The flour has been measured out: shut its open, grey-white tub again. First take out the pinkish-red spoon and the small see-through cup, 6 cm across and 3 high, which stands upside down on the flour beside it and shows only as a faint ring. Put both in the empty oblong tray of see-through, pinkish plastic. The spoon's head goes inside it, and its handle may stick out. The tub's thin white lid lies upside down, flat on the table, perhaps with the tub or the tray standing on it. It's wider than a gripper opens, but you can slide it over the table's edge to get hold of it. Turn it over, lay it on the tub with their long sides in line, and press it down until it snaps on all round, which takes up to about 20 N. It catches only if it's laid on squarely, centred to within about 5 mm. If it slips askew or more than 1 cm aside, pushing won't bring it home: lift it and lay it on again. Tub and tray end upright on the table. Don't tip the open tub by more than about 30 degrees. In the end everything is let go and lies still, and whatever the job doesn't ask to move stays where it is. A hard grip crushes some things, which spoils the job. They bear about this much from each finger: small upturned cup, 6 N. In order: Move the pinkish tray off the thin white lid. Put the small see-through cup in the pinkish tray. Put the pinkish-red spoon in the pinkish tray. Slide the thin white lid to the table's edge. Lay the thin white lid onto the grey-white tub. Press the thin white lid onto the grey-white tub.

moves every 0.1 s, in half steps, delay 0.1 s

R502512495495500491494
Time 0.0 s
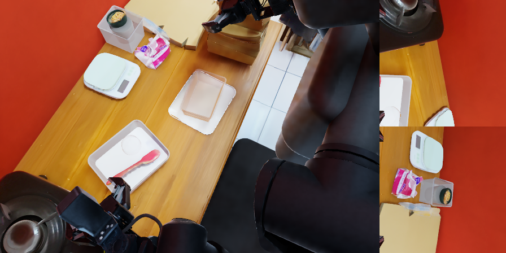C568 R509653400423558528532497595107e615649364 L444656271438559552565501576107e548647223

R504524491491500482494
R509536487481498467478
R510532502487502471482e475476636
R520548495476500452487e467452678
R528568488466500432479e460420713
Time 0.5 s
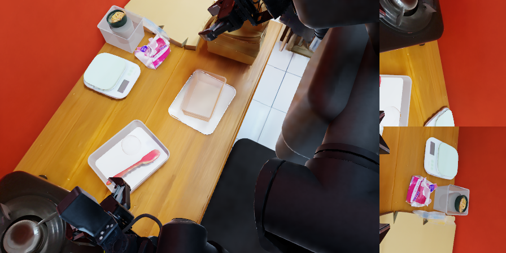C568 R509660394430569521530500595085e610648374 L444656271438559552565501576107e548647223

R540592482457500410481e442396727
R555614485452502392469e418382719
R567632495452504379479e397376695
R573636503465506390480e408402636
R566626507482506415489e426440575
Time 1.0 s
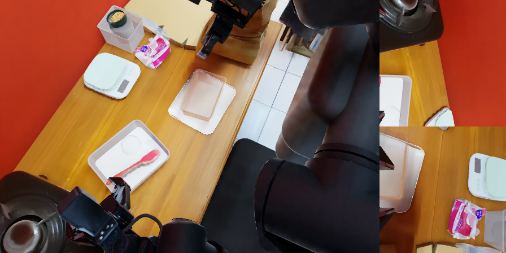C568 R512676382469595492528517595049e600637403 L444656271438559552565501576107e548647223

R535582503499502462494
R513546478500500491500
R504522482
R505510488e502492508
Re500488513
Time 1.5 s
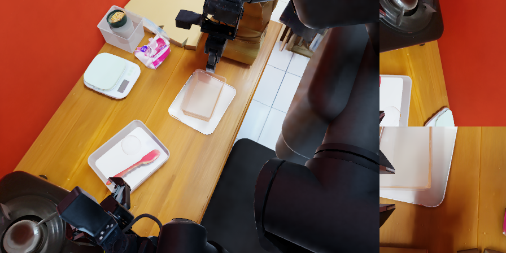C568 R519692380496599487534514593041e592632410 L444656271438559552565501576107e548647223

R502498504
hold
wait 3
R500522496498500501491
R499544494499500503491
R502558490500500500485
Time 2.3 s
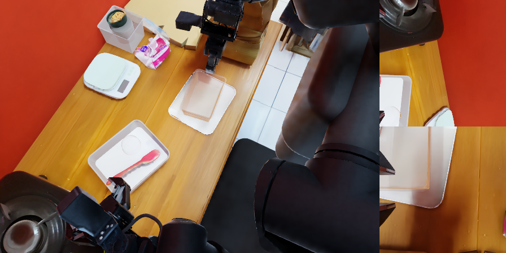C568 R519695381495599488534513593036e592631411 L444656271438559552565501576107e548647223

R500558487499500498490e491504496
R499544489499500498491e490498503
R500528500502500499495
R498512501500502500477
R501504497499500498479
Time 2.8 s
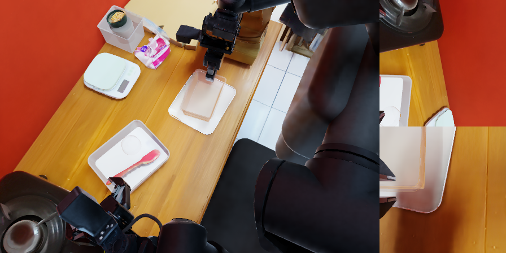C568 R518705379495599488534513593016e591633409 L444656271438559552565501576107e548647223

R501502497500500500489
hold
hold
hold
R501490502
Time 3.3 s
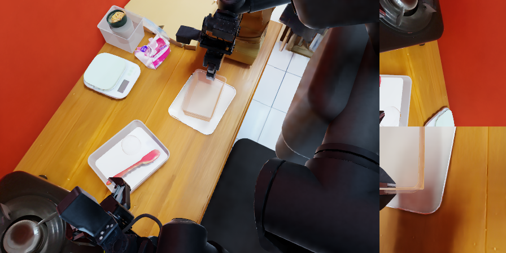C568 R518705379495599488534513593003e591633409 L444656271438559552565501576107e548647223

R501478502
R496456500
R490438503
R458446506499504503498e467474523
R429462507501508502498e440476519
